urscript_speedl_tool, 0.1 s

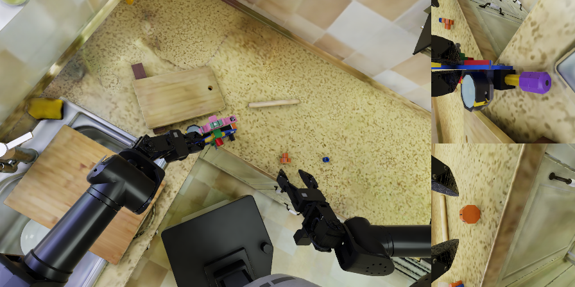R 374 737 57, -1 71 71, -100 -3 2, 67. L 57 716 151, 65 71 28, -38 -1 92, 6. Camera 799, 14 97 19, 99 -14 0

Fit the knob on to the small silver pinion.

speedl(in_tool([0.006, -0.014, 0.006, 0.02, 0.00, -0.08]), a=5) # right
rq_move(68) # right
speedl(in_tool([0.000, 0.000, 0.000, 0.00, 0.00, 0.00]), a=5) # left
rq_move(255) # left
